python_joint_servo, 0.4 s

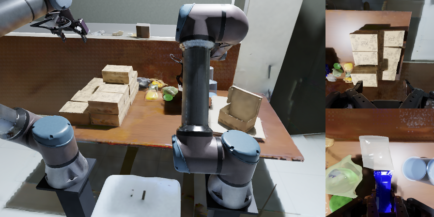R joints 93 -55 85 -121 -90 -176, 673 -131 58, 0 0 -100, -1 -100 0, 31. L joints 72 -127 113 -102 -82 -16, 370 366 414, 46 0 -89, -2 100 -1, 87. Camera -491 -128 643, 84 11 -53, 13 -99 0
right.servo_j([1.632, -0.962, 1.488, -2.105, -1.575, -3.064])
right.gripper.move(0.031)
left.servo_j([1.264, -2.211, 1.972, -1.787, -1.430, -0.287])
left.gripper.move(0.087)

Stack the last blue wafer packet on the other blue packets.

right.servo_j([1.631, -0.954, 1.497, -2.123, -1.575, -3.065])
right.gripper.move(0.044)
left.gripper.move(0.088)
